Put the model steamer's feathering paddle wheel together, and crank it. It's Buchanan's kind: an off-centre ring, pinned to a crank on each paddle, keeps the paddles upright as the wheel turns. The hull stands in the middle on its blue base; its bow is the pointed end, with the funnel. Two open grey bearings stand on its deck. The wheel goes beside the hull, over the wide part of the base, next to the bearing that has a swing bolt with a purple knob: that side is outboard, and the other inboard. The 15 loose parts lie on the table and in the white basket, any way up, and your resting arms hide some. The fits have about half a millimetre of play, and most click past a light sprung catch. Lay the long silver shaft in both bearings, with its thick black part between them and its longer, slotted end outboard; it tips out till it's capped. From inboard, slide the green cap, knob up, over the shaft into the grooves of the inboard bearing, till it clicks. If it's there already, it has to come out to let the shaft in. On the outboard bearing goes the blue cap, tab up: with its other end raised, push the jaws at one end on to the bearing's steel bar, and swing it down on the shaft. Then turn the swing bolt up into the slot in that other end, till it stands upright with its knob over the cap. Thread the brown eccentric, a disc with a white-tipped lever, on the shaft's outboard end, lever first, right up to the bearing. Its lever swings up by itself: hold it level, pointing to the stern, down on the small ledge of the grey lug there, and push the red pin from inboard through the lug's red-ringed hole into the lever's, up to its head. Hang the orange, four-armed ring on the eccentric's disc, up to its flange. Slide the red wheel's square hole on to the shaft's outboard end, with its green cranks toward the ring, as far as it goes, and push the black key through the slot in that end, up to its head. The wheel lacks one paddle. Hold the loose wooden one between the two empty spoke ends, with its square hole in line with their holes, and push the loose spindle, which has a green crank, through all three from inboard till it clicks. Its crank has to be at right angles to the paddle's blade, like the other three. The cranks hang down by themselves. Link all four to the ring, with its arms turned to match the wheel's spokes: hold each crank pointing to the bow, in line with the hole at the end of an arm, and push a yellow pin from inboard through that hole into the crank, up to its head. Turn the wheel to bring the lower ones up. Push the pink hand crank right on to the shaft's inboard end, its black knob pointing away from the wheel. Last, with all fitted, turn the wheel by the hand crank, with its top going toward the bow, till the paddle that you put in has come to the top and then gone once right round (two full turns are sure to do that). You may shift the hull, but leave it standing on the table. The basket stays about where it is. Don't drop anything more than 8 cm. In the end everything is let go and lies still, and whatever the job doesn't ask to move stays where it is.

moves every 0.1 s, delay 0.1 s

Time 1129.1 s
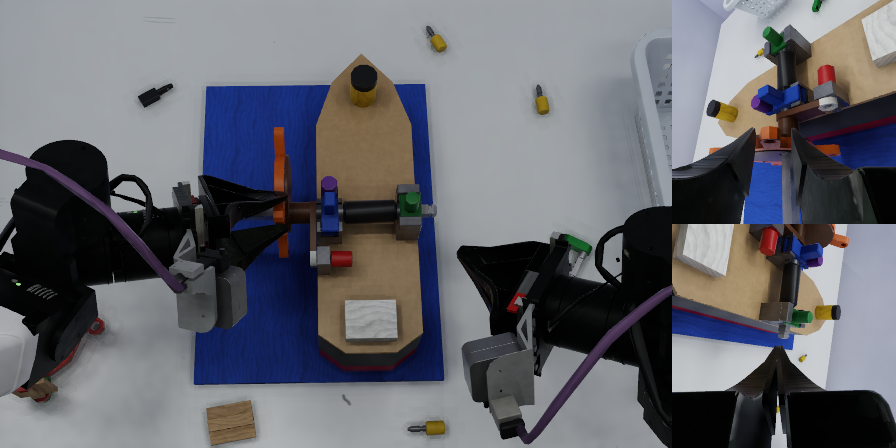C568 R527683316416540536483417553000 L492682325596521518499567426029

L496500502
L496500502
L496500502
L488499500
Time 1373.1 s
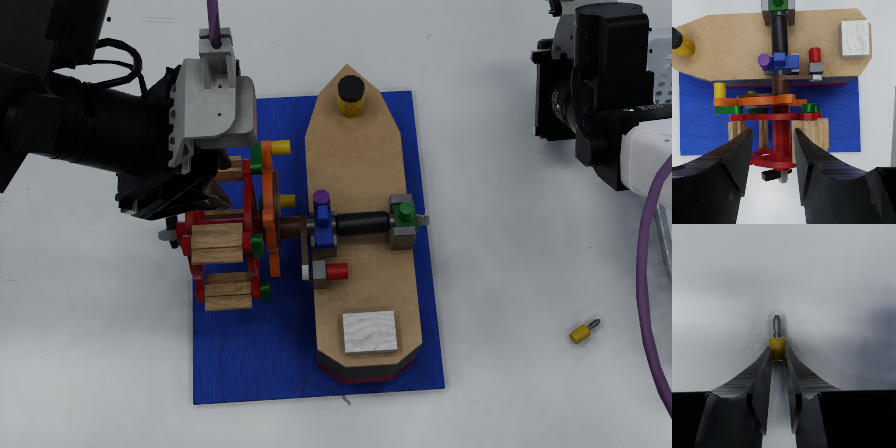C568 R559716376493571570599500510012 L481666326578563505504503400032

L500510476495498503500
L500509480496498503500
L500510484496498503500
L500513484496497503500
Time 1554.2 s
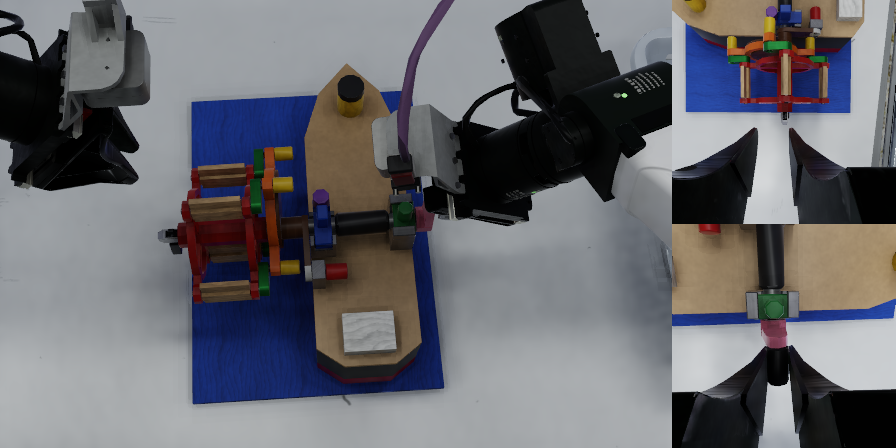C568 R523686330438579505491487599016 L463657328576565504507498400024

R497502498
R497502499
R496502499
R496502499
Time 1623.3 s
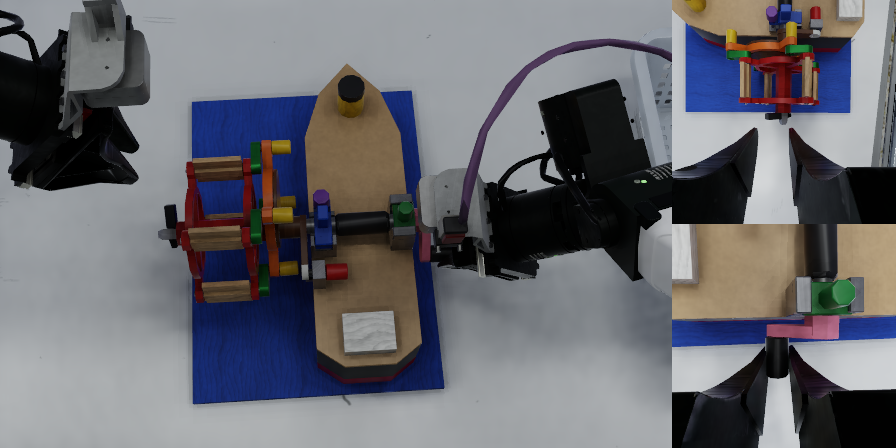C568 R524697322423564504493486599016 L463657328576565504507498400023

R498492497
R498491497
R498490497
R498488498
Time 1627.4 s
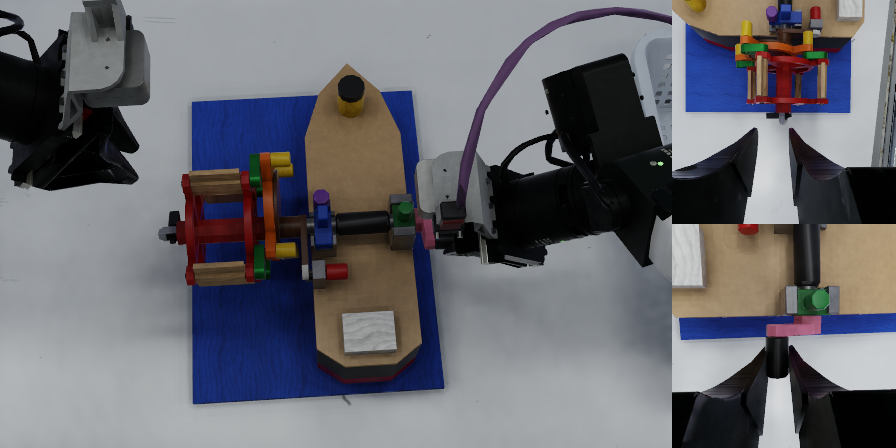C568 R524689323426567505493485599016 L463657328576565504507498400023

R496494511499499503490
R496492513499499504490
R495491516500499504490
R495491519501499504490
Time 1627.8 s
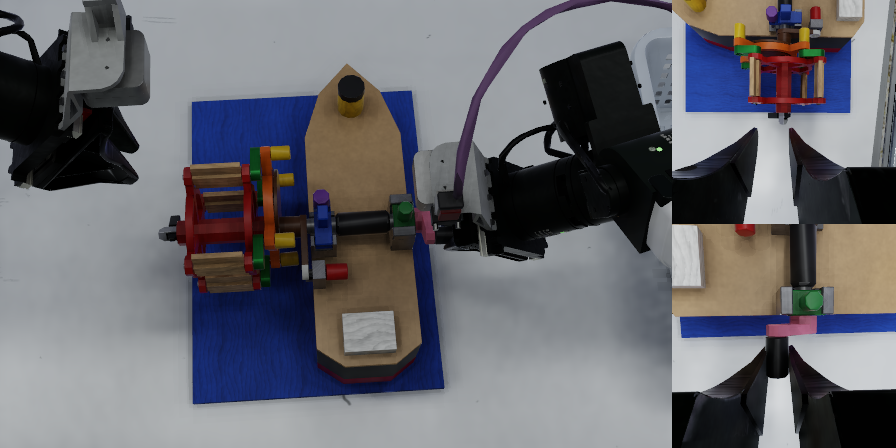C568 R524689323427568503492487599016 L463657328576565504507498400023

R495491521502500505490
R495491524503500505490
R495491527504500506490
R494492530505500506490
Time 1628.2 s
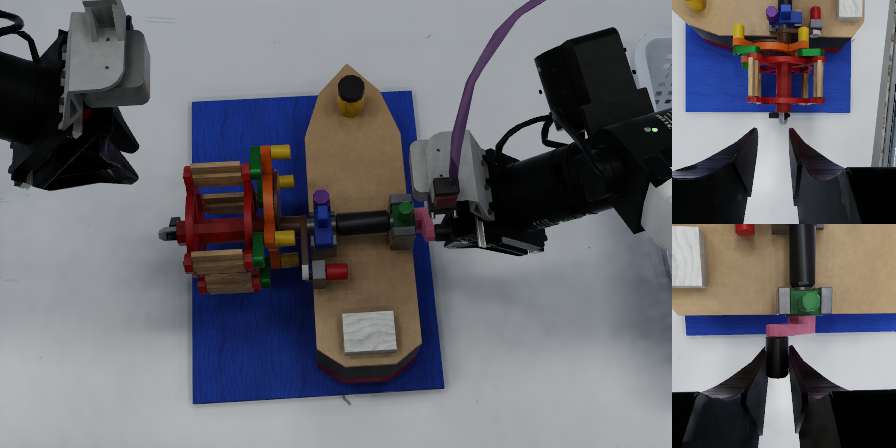C568 R524688324428569500492492599016 L463657328576565504507498400023

R494495531506500507490
R494497532507500507490
R494498531507500507490
R494499532508500507490
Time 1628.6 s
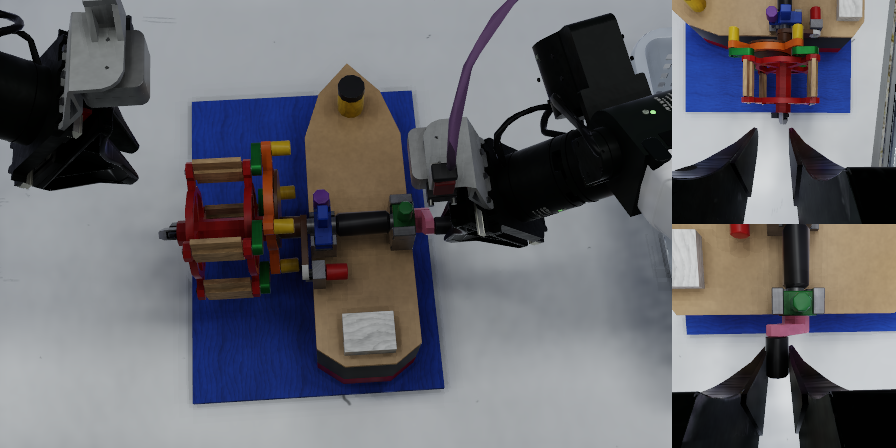C568 R524687325428569498491494599016 L463657328576565504507498400023

R494501534508500507490
R494504535509500507490
R494506536509500507490
R494507535509500507490
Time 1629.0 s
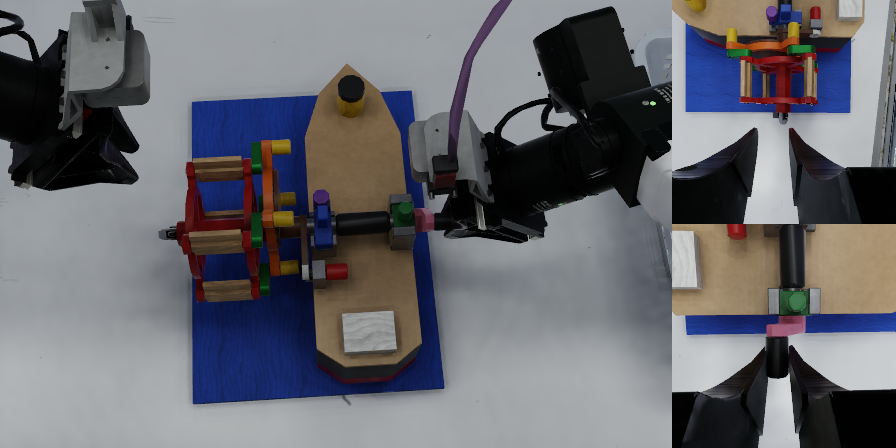C568 R524687326428569498491494599016 L463657328576565504507498400023

R494507534509500506490
R494507534509500506490
R494507533509500506490
R494507532509500505490
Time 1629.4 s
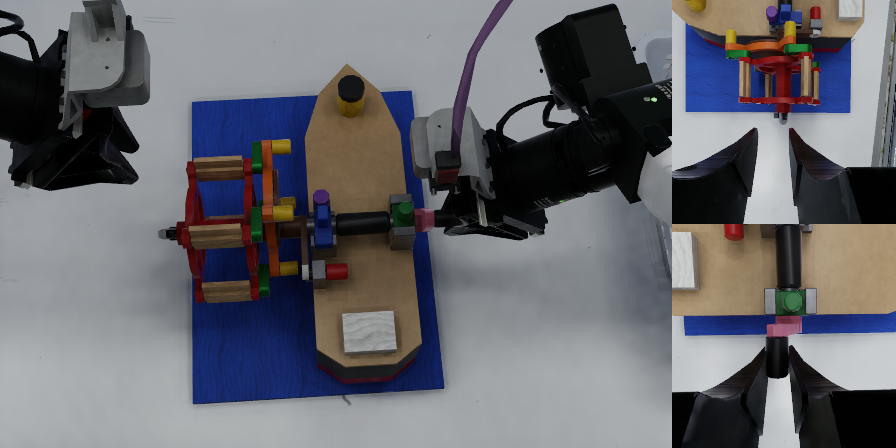C568 R524686327427568498492494599016 L463657328576565504507498400023

R494507532509500505490
R494507532509500505490
R494507532509500505490
R494507532509500505490
R494507531509500505490
R494507532509500505490
R494507532509500505490
R494507531509500505490
R494507532509500505490
R500500500500500500490
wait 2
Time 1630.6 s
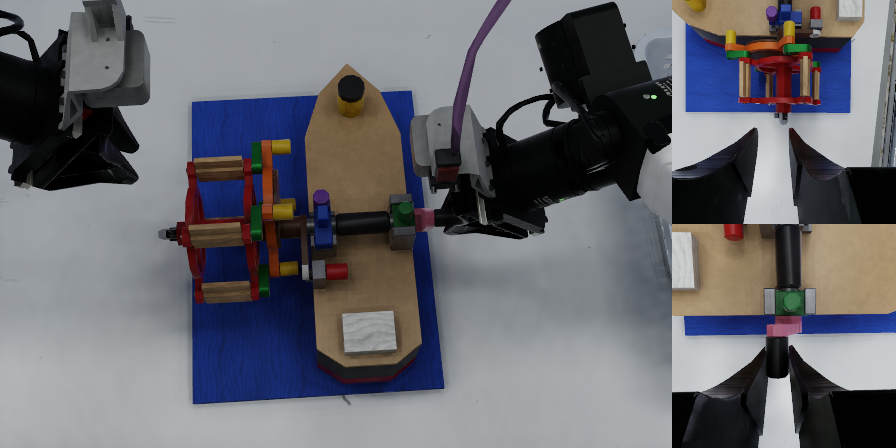C568 R524686326427568497491496600016 L463657328576565504507498400023

R500500505
R499500505
R500500506501501503490
R502500507501502505490
R502499509502502505490
R501499511503502505490
R502499511503502505490
R502499513503502505490
R501499515504502505490
R501499516504502505490
R501499518505502505490
R501499519506502505490
R501499520506502505490
R501500522507502505490
R501500521507502505490
R501500521507502505490
R501500521507502505490
R501501520506502505490
R501501520506502505490
R501500520506502505490
R501500520506502505490
R501501520506502505490
R501500520506502505490
R501501520506502505490
R501501520506502505490
R501501520506502505490
R501501520506502505490
R501499516506502505490
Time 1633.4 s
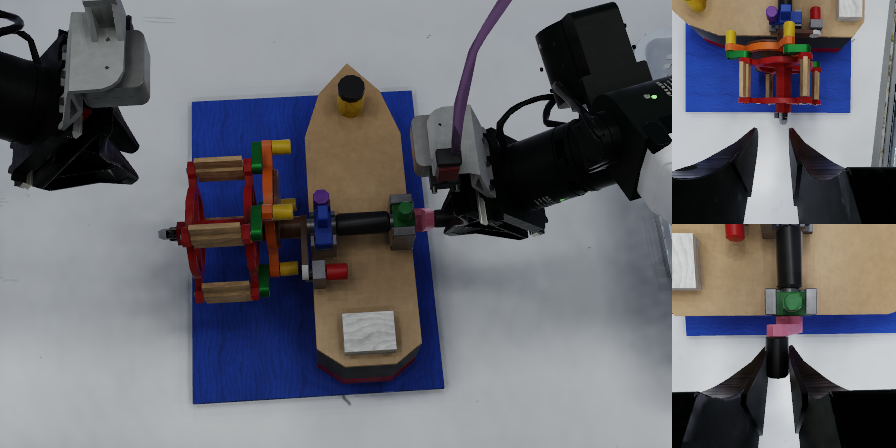C568 R524686327427568497492495600016 L463657328576565504507498400023

R501498511506501505490
R500500505507501504490
R500500502508501503490
R501501500508501502490
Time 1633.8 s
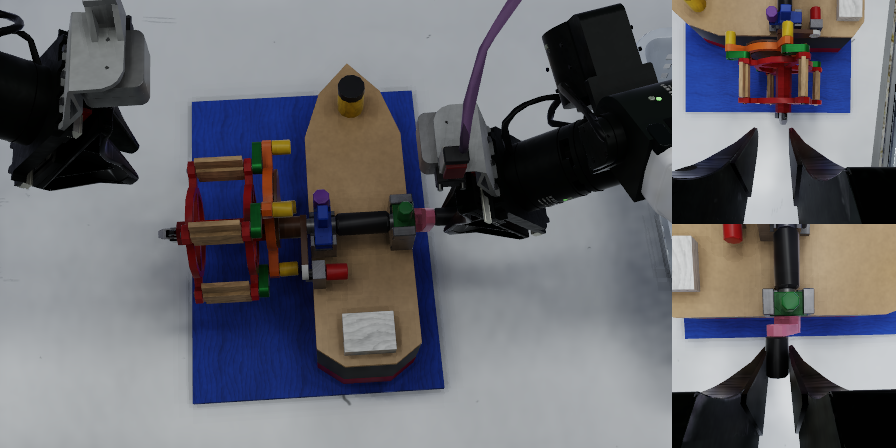C568 R524686327424565499492493599016 L463657328576565504507498400023

R502502498507501501490
R502503497506501500490
R502503496505501500490
R502504495503501499490
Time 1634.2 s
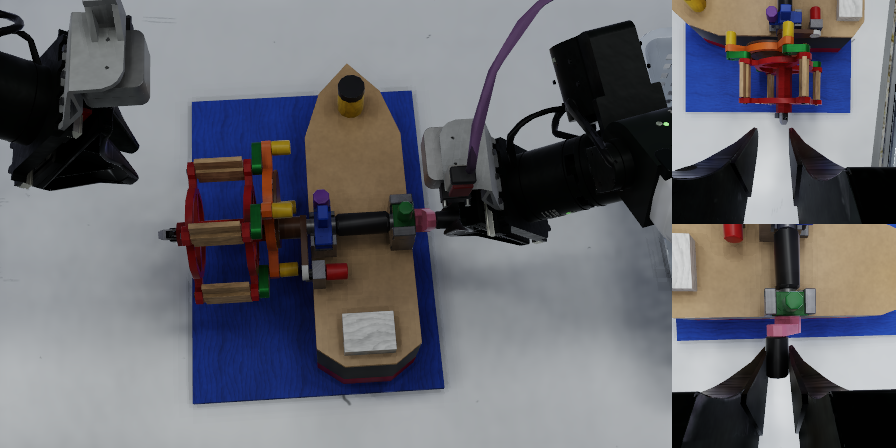C568 R524687326423564502492487599016 L463657328576565504507498400023

R502505494
R502505494
R502505494
R502505494
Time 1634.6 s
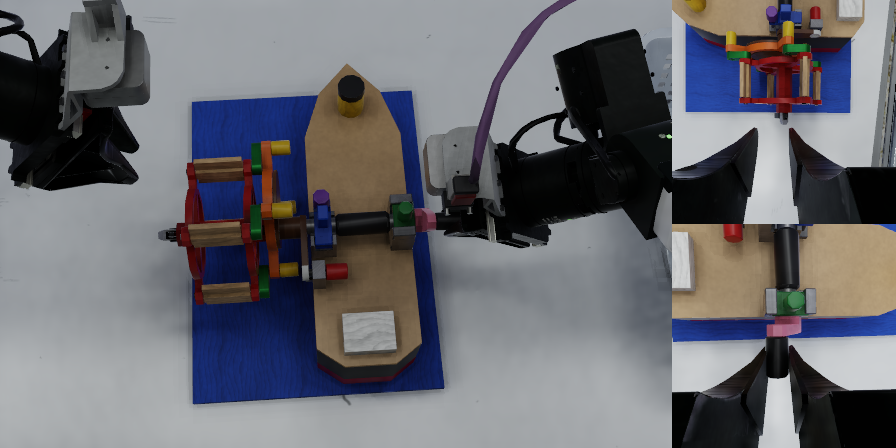C568 R524687326423563504493485599016 L463657328576565504507498400023

R502505494
R502505494
R502505495
R502504496
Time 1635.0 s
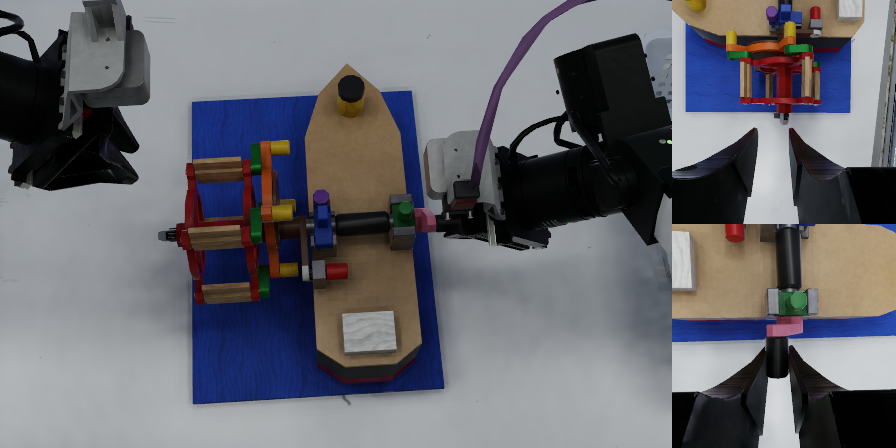C568 R524687326423563505492484598016 L463657328576565504507498400023

R502503497498501498490
R502504497498501498490
R502504497498501498490
R502503497498501498490
R502504497498501498490
R502504497498501498490
R502503497498501498490
R502503497498501498490
R502503497498501498490
R502501501498501498490
R502500506498501498490
R501498509
R501497512
R500496514
R500496516
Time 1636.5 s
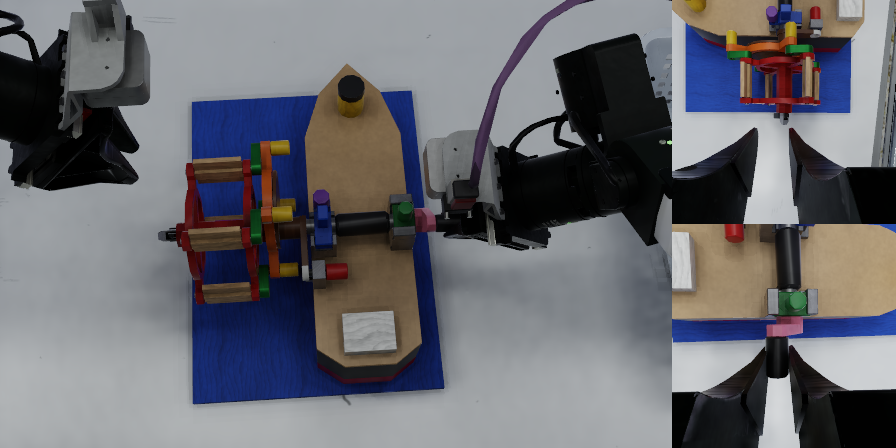C568 R524687326423564504493485599016 L463657328576565504507498400023

R500496518
R500497520
R500497522
R500498523503501500490
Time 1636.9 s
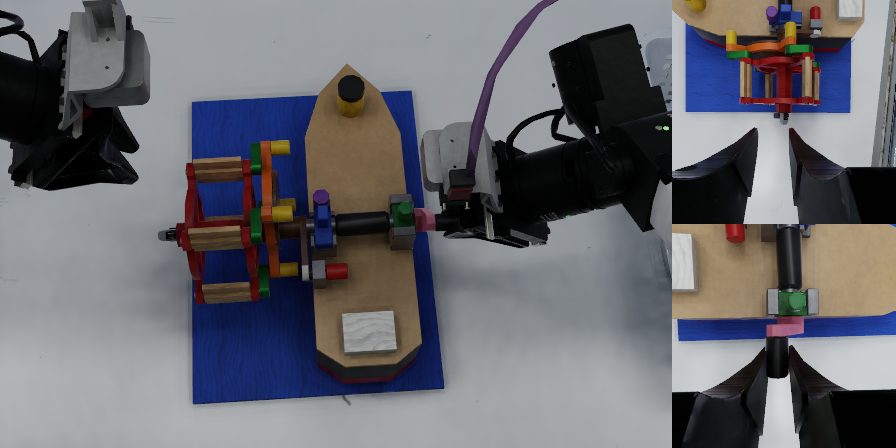C568 R524687326424564502493489599016 L463657328576565504507498400023

R500499525504501500490
R500500527505501500490
R500500526505500500490
R500500526505501501490
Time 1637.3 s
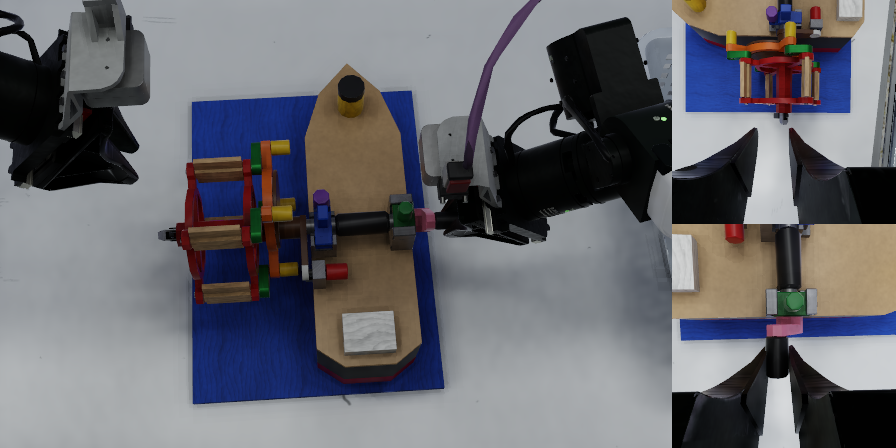C568 R524686326424565500493491599016 L463657328576565504507498400023

R500500525506501501490
R500500525506501501490
R500500525506501501490
R500500525506501501490
R500500525506501501490
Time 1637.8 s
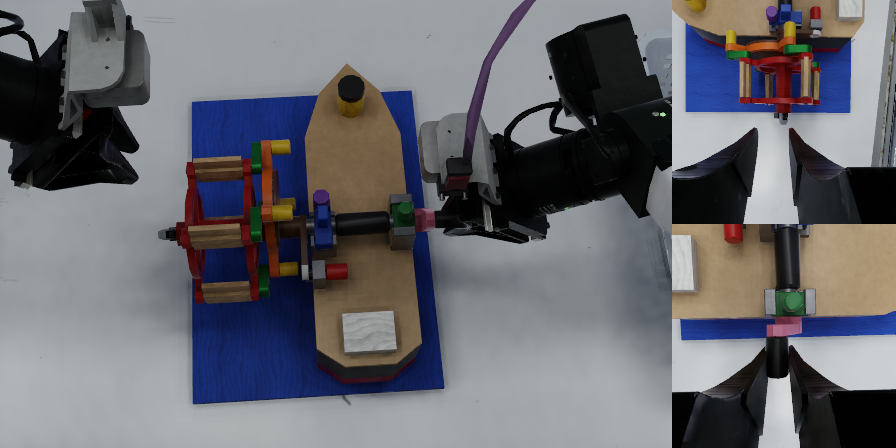C568 R524686326424565500493491599016 L463657328576565504507498400023

R500500525506501501490
R500501523506500501490
R500502518506500500490
R501502511505500500490
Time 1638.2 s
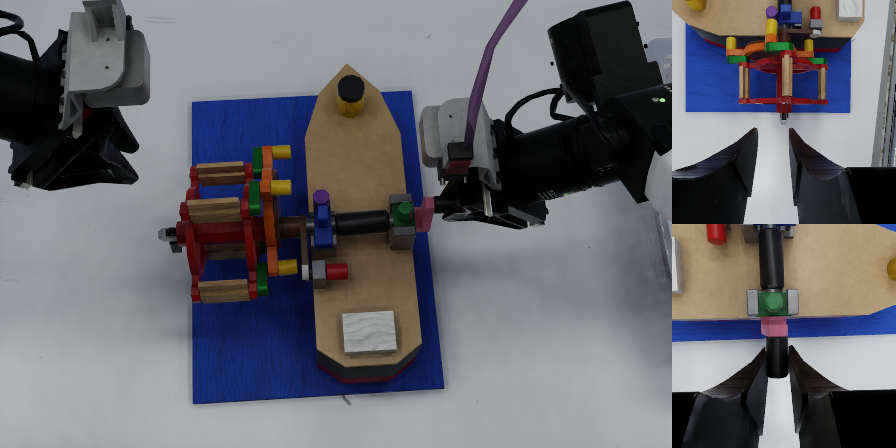C568 R524686330423564502493489599016 L463657328576565504507498400023

R501502506503500499490
R501502506503500499490
R501502506503500499490
R501502506503500499490
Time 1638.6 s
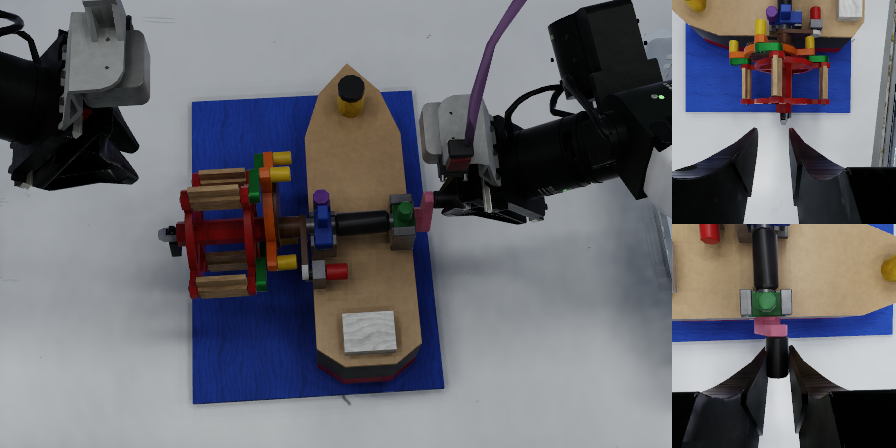C568 R524686331423564502493488599016 L463657328576565504507498400023

R501502506
R501502506
R501502505
R502502505
R502502504
R502502503
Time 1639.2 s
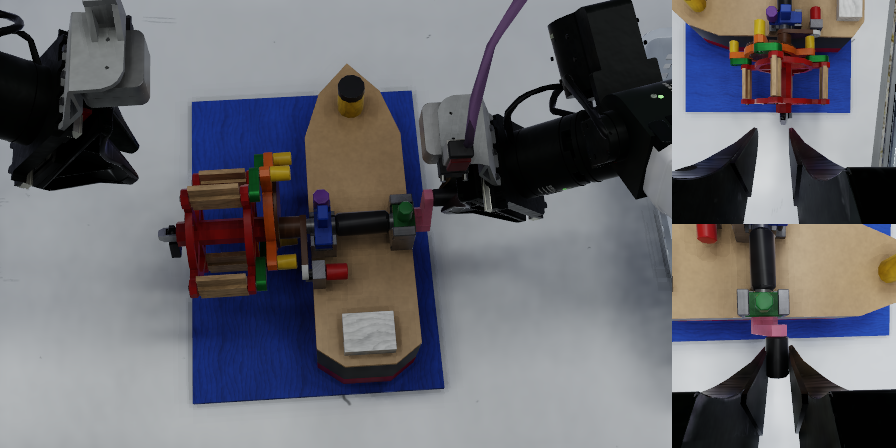C568 R524686332423564503493487599016 L463657328576565504507498400023

R502501503
R502501502
R502501502
R502501502
R502501502
R502501502
R502501502
R502501502
R502501502
R502501502
R501503506
R501504510
R501506512
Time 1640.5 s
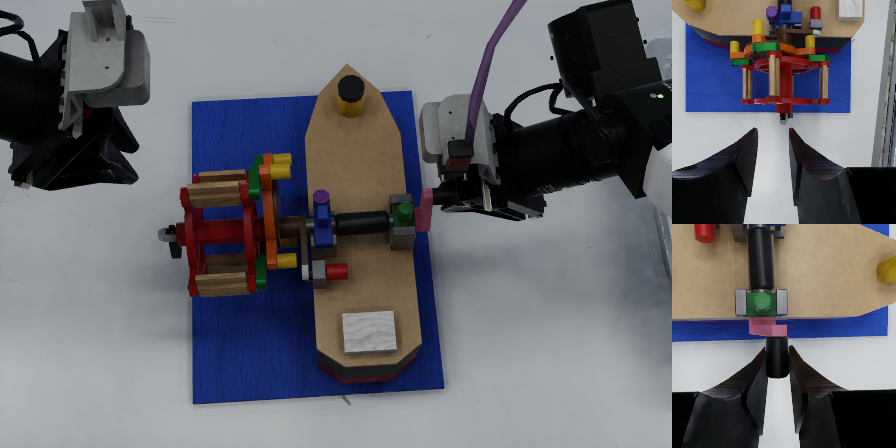C568 R524686332423564503492486599016 L463657328576565504507498400023

R501507512
R500507509
R500507507
R500508506
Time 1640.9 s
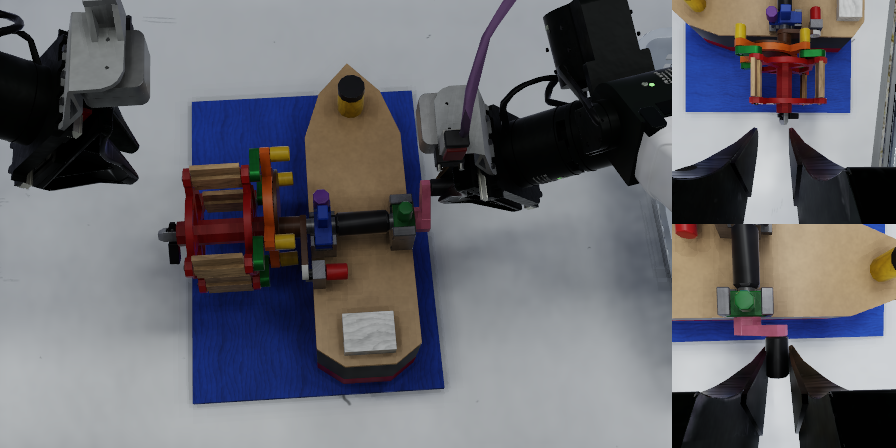C568 R524688335423564503492486599016 L463657328576565504507498400023

R500509506
R501510506
R501511505
R501512504
